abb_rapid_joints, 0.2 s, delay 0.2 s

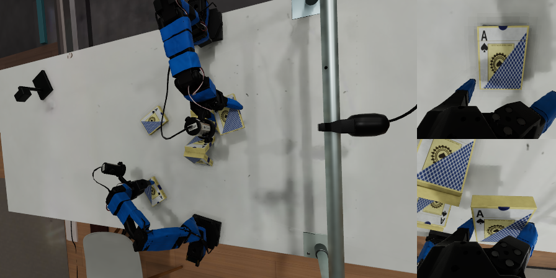R joints -13 1 -1 62 96, -84 -51 118, -14 46 -88, -94 -33 -3, 65. L joints -65 32 -20 83 70, 204 186 41, -7 5 -100, 82 57 -3, 84. Camera -251 -32 645, 36 7 -93, -93 -1 -36
T_ROB_R: MoveAbsJ [-13.4,0.9,-1.2,61.7,96.1], vmax, fine, tool0;
T_ROB_R: g_MoveTo 65.5;
T_ROB_L: MoveAbsJ [-65.4,31.9,-20.2,83.2,69.9], vmax, fine, tool0;
T_ROB_L: g_MoveTo 84.1;

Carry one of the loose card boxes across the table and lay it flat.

T_ROB_R: MoveAbsJ [4.1,8.6,-14.9,60.2,95.7], vmax, fine, tool0;
T_ROB_R: g_MoveTo 25.8;
T_ROB_L: g_MoveTo 85.2;
